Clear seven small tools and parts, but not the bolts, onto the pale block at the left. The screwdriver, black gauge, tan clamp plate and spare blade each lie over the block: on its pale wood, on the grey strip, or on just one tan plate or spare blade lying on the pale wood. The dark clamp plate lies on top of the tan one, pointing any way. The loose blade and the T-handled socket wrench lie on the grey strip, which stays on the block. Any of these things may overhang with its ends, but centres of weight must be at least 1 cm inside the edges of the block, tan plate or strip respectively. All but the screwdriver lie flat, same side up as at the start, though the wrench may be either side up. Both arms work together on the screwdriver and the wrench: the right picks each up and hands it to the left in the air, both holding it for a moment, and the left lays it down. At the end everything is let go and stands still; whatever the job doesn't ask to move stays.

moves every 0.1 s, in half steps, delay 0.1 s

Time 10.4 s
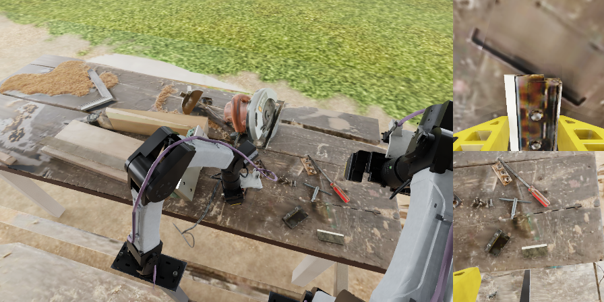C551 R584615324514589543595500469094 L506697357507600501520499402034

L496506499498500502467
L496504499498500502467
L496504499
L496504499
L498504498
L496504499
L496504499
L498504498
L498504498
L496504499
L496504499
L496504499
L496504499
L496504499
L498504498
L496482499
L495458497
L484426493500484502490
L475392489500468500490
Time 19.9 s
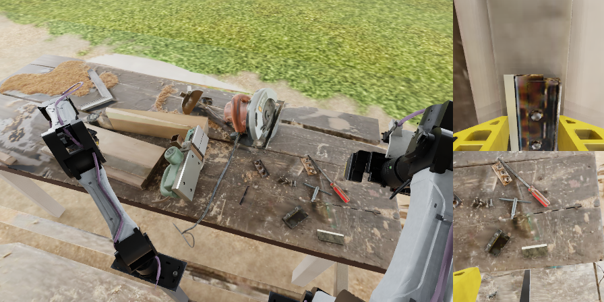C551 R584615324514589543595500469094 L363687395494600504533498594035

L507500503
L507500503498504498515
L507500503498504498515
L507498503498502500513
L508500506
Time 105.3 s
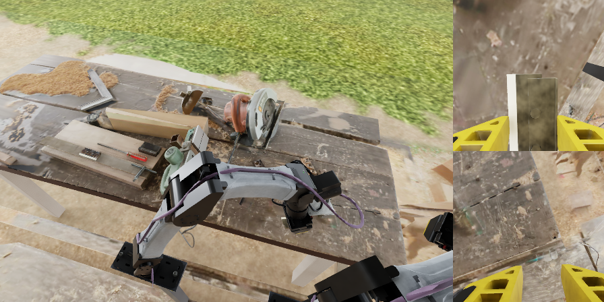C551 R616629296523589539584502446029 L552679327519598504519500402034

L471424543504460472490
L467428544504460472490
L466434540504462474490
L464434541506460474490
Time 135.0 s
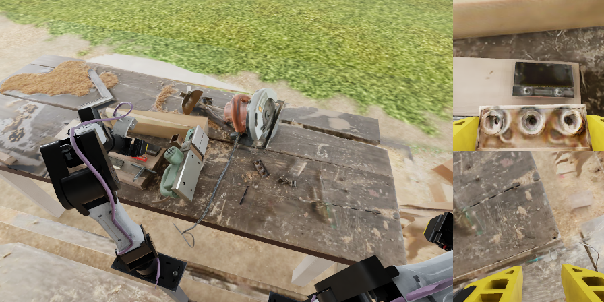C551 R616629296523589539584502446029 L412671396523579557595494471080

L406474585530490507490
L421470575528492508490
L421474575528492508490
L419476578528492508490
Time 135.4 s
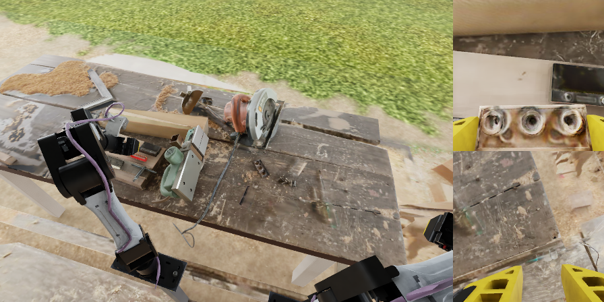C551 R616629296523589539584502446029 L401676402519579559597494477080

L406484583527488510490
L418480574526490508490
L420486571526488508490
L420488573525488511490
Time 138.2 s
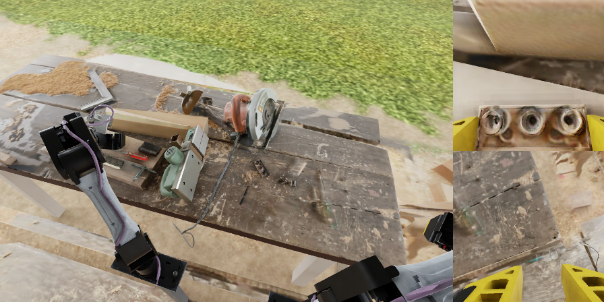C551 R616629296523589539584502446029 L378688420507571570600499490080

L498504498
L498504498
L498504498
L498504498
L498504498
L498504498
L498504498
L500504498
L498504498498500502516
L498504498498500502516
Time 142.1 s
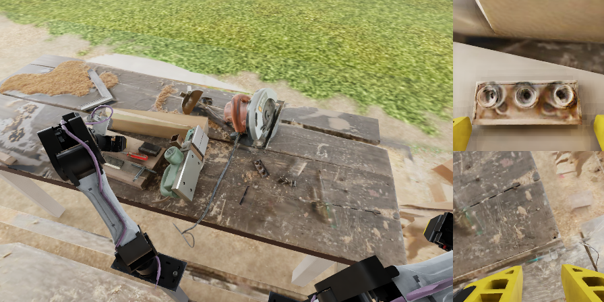C551 R616629296523589539584502446029 L380687411506579561600498492094

L543352509521492503491
L568352519526492504494
L571376525525490503487
L580388519523488501487
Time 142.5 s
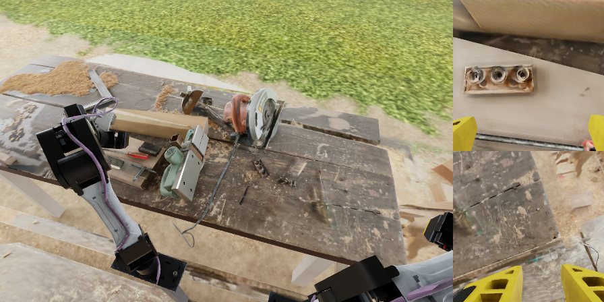C551 R616629296523589539584502446029 L391676406503582558600500495080

L579384525527488500493
L550390532529488502500
L550394532531486499488
L557396532531486499488
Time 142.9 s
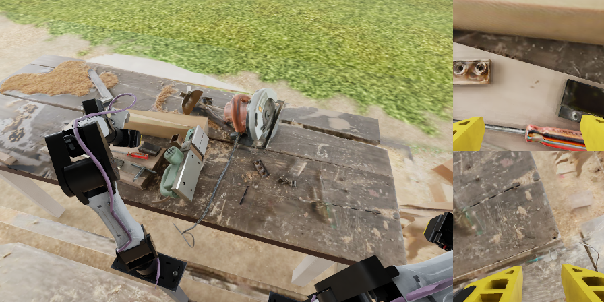C551 R616629296523589539584502446029 L402672404501583556600501497071

L576396528528486498493
L563396533530488497500
L561396533532486497500
L562402529532484495500
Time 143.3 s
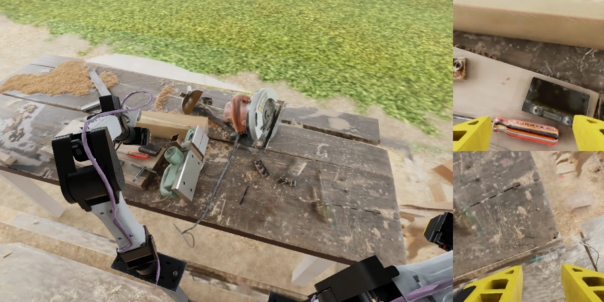C551 R616629296523589539584502446029 L415668403498584554600503499062

L575406524530484495500
L566406530531488493500
L566404530533486492500
L567408526531484491500
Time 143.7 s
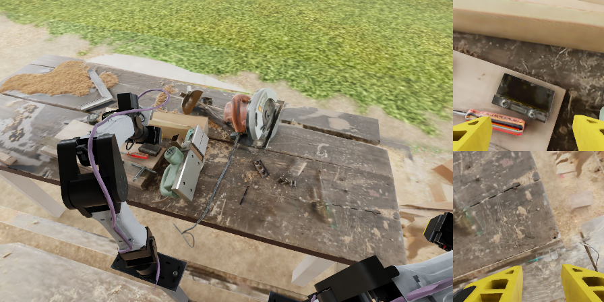C551 R616629296523589539584502446029 L425666401495585553600505501062

L581408521531482491500
L569410525532486489500
L569414523532484489500
L570418521530482487500
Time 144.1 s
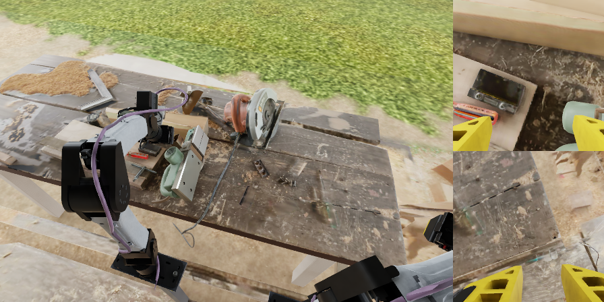C551 R616629296523589539584502446029 L436664399492585552600507504062

L584418518530482487500
L575418524531486485500
L575416522531484483500
L580420519529482481500
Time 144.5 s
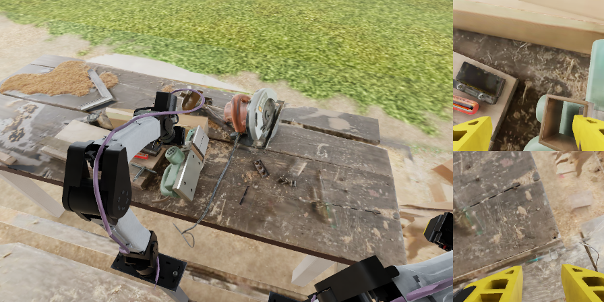C551 R616629296523589539584502446029 L446662396487585551599510509062

L600422516527484482500
L586426519526486480500
L581432521526482478500
L583438522526480478500
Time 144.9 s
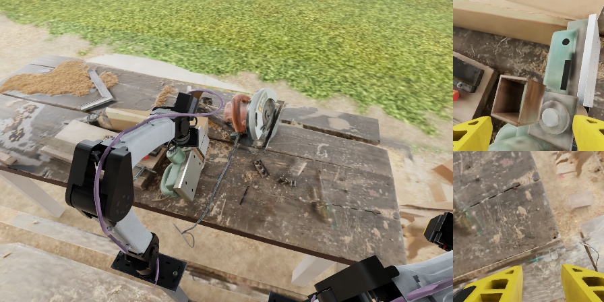C551 R616629296523589539584502446029 L458661393485585551599512509062

L595440522526480478500
L588440525528484477500
L585444524527482475500
L587450521527478475500
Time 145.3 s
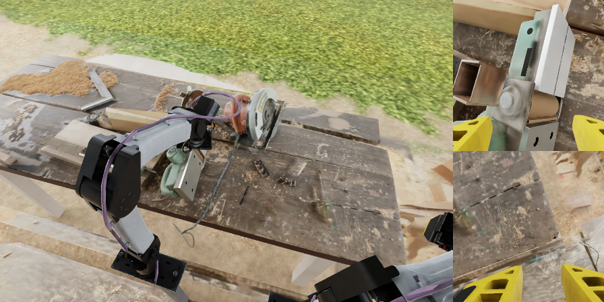C551 R616629296523589539584502446029 L469661390482585550598513512062

L601454520525478474500
L591454522525482474500
L589460521524480472500
L590464519524478472500
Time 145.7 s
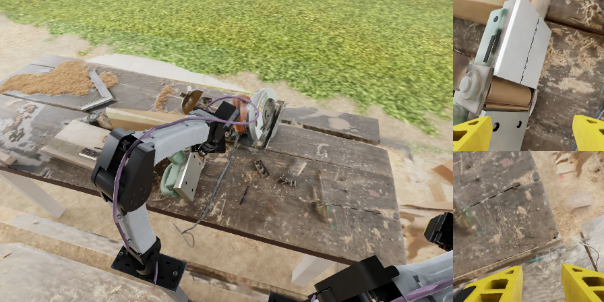C551 R616629296523589539584502446029 L480663387479585549598515516062

L604470515522478472500
L594466518522482470500
L591470514520482471500
L591474514520480471500
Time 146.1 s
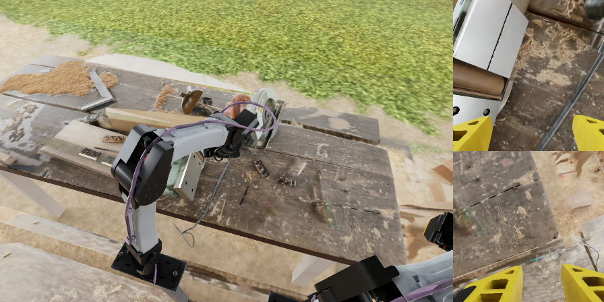C551 R616629296523589539584502446029 L490666385477584549597515519062

L605480513520480471500
L595480511520482471500
L594484509518482469500
L595484511518480469500
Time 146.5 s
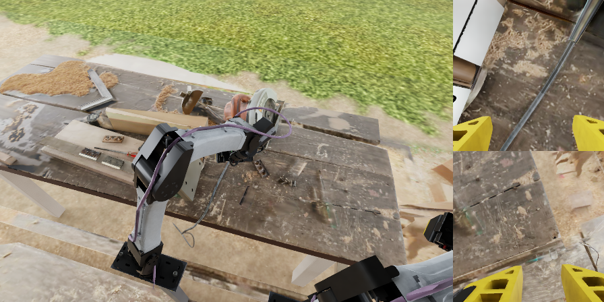C551 R616629296523589539584502446029 L500670383476584549596515523062

L607490511518480469500
L594488507516482470500
L593492504514482470500
L594492505514480470500
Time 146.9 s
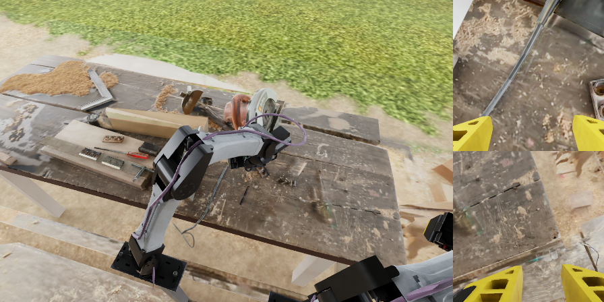C551 R616629296523589539584502446029 L511675381474584549595514527062

L602496508514480470500
L593494502512484471500
L580492500512484473500
L569486505512484473500
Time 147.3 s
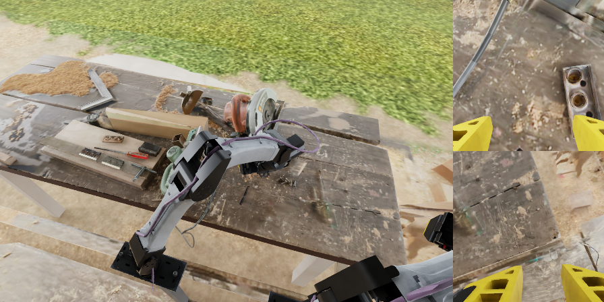C551 R616629296523589539584502446029 L521681379473584548594513530062

L568484509512484473500
L565482508510486473500
L559482507510486473500
L555478508510488473500
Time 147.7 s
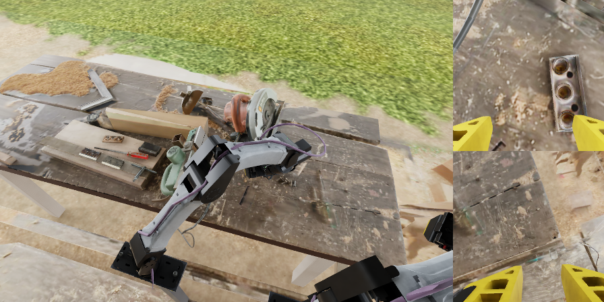C551 R616629296523589539584502446029 L526684378473584547594512533062

L553478507510488473500
L555478508510490473500
L557478508510490473500
L555478508510490473500
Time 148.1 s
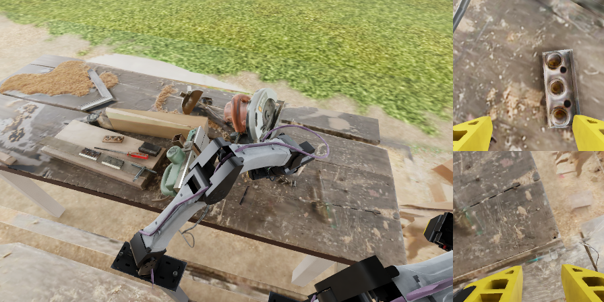C551 R616629296523589539584502446029 L528685378472584547593511535062

L549476509511490475500
L543472509509490475500
L541470511509492475500
L540470512510492473500
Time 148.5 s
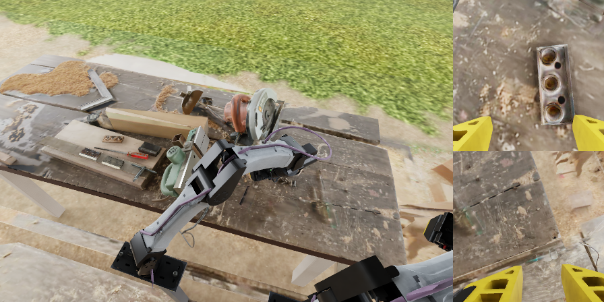C551 R616629296523589539584502446029 L529686377472584547593512535062

L540470512510492473500
L537474510509494475500
L532476507508496480500
L522482505505498485500
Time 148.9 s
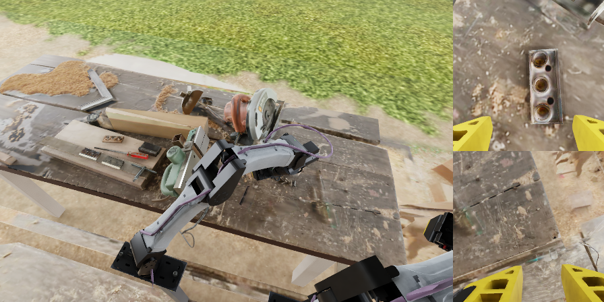C551 R616629296523589539584502446029 L532684378475584549592505538062

L513488501500498492500
L506488499
L502488500
L495496497
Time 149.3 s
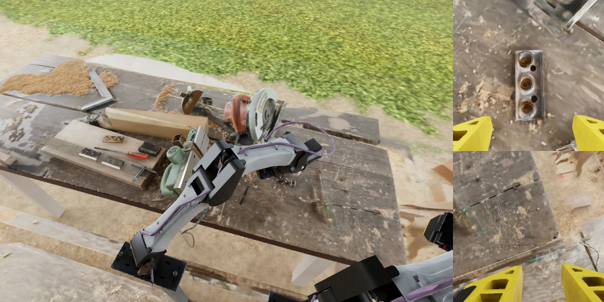C551 R616629296523589539584502446029 L535683379480584550592499539062

L493498497
L493498497
L494498499
L496498499
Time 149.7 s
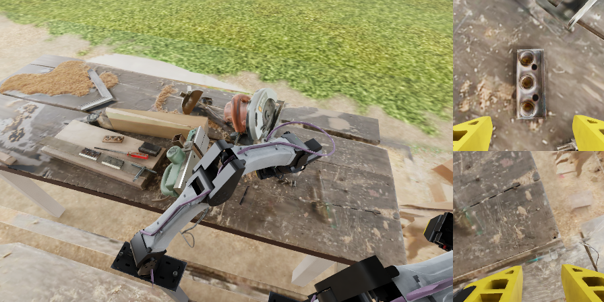C551 R616629296523589539584502446029 L534683379479584549592500539062

hold
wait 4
L490514521502500500500
L484530537504500499500
L482540547
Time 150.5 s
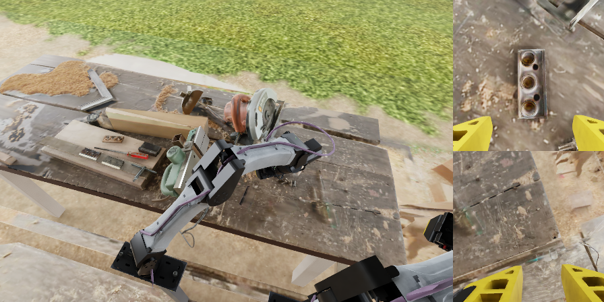C551 R616629296523589539584502446029 L534683379479584549592500539062

L485534544
L492532539505500497500
L498538527
L499542521
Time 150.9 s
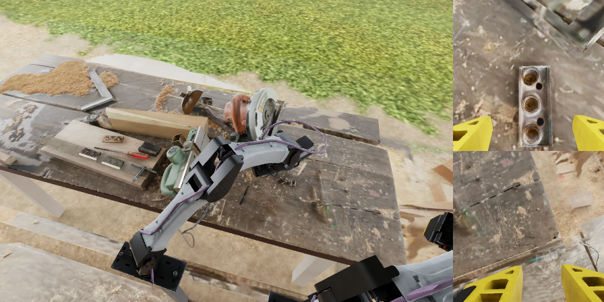C551 R616629296523589539584502446029 L531687384479584550592499539062

L499538521
L497538521
L494542518
L493544514
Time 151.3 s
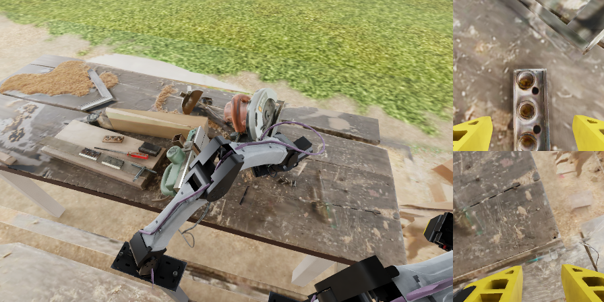C551 R616629296523589539584502446029 L532689385481584551592497539062

L492550510
L492552510
L492548508
L492546508
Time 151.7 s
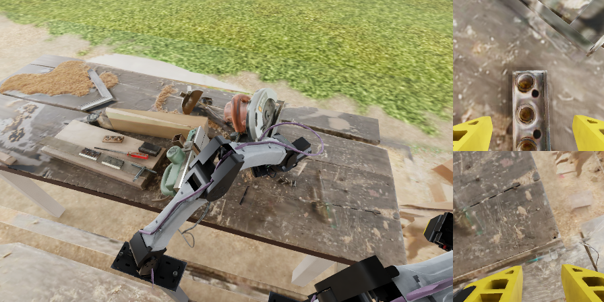C551 R616629296523589539584502446029 L532690386482584552592496538062

L491544506
L491544506497500507500
L491544506497500507500
L491544506497500507500
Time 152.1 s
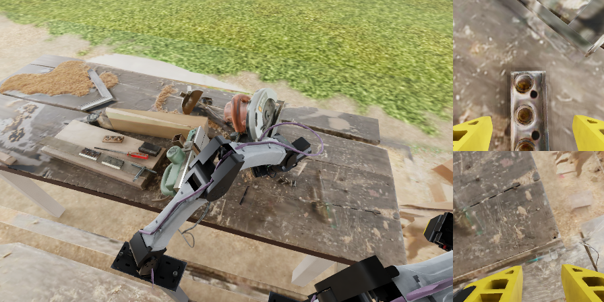C551 R616629296523589539584502446029 L532690386482584552592496538062

L489540505497500507500
L490530502
L496512501
hold
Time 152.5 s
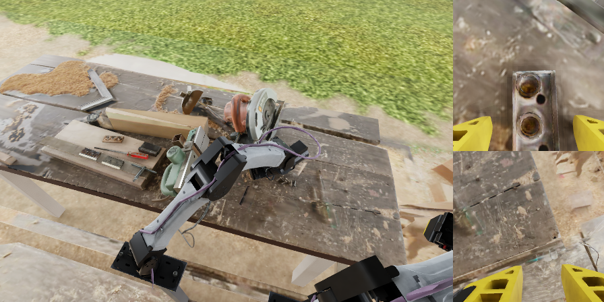C551 R616629296523589539584502446029 L530695387480584551592499538062

hold
hold
L500502500500500500460
L500500500500500500460
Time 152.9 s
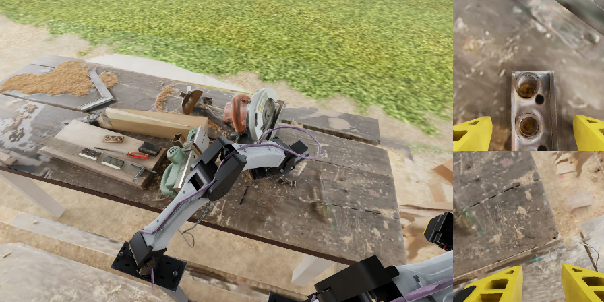C551 R616629296523589539584502446029 L531695387480584551592498538053

L498500500500500500460
L498500498500500500470
L498500498500500500470
L498500498500500500470
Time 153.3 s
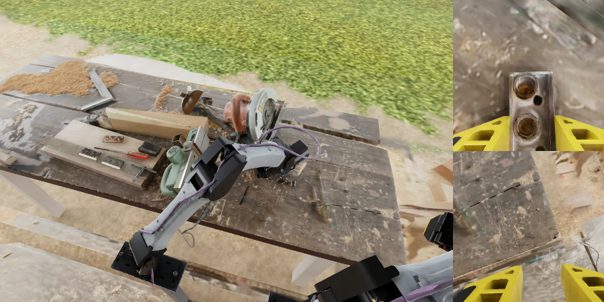C551 R616629296523589539584502446029 L531695387481583552592498538032

hold
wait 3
L497484476
L494468456
L471438445498492500490
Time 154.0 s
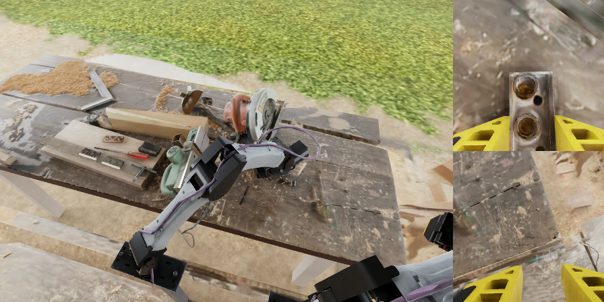C551 R616629296523589539584502446029 L530695387481583552592498538032

L457408444500484500490
L435378467501476496490
L421356495506472490490
L404354518506468490490
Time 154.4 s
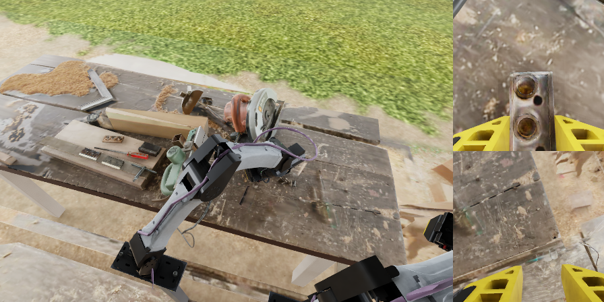C551 R616629296523589539584502446029 L521686379474584548589502545032

L389364533505466495490
L380378540503466497490
L383386537504470499490
L402390530505476497490
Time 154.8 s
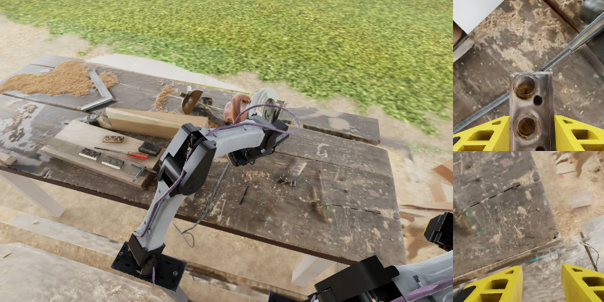C551 R616629296523589539584502446029 L504673385467584543581502559032

L418394527507480494490
L430400524509482494490
L450416515509488494490
L448422516507488494490
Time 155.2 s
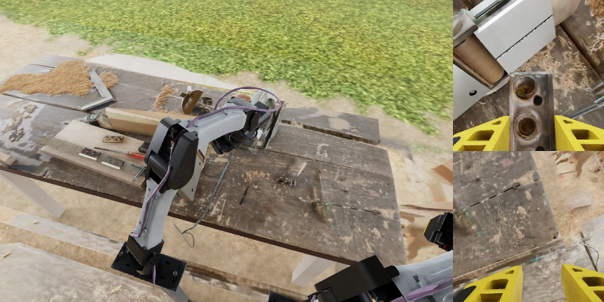C551 R616629296523589539584502446029 L490664390461584538572502569032

L440422516507488496490
L427418523509486494490
L442422517509490494490
L440426516509490494490
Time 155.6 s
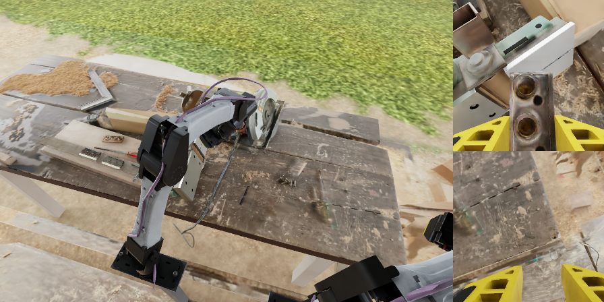C551 R616629296523589539584502446029 L479660393458584534566503575032

L440430514509490496490
L427434514509486496490
L439438512509490496490
L437444510511490495490
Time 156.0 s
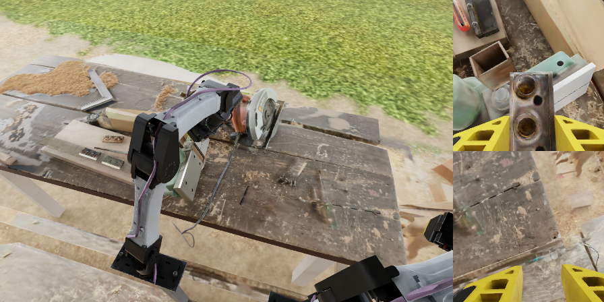C551 R616629296523589539584502446029 L468656396455584531560503580032

L435452511511490495490
L423458511509488496490
L437462512509490496490
L439472512511490495490
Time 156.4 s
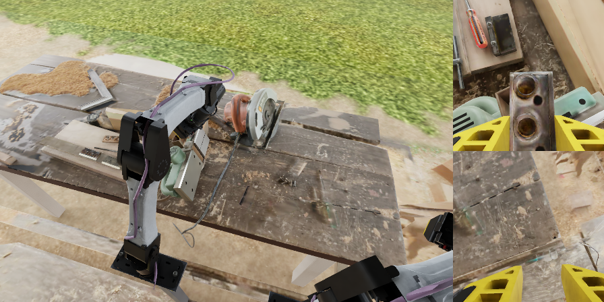C551 R616629296523589539584502446029 L454654397452584526552504585032

L441480511511490495490
L431484513513488495490
L446478516513490495490
L445480519515490495490
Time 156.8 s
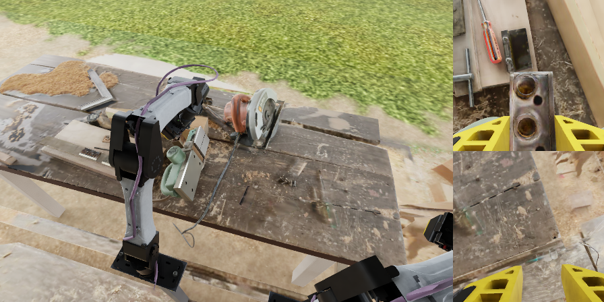C551 R616629296523589539584502446029 L444657398450584522547505588032

L445484521515490495490
L433492521513488495490
L447486520513490495490
L446490523514490497490
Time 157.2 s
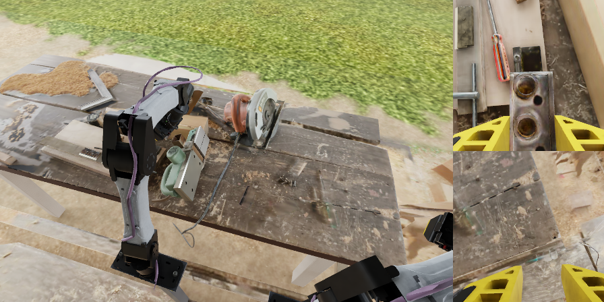C551 R616629296523589539584502446029 L433660399448584518539504592032

L448500522514490497490
L435510523512488497490
L448504522510490498490
L447510526510490498490
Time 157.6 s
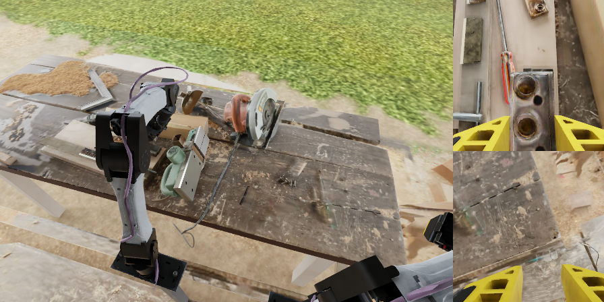C551 R616629296523589539584502446029 L422663399447583516532503595032

L447520528508490498490
L435526529508488498490
L446518525508490498490
L444518525508490498490
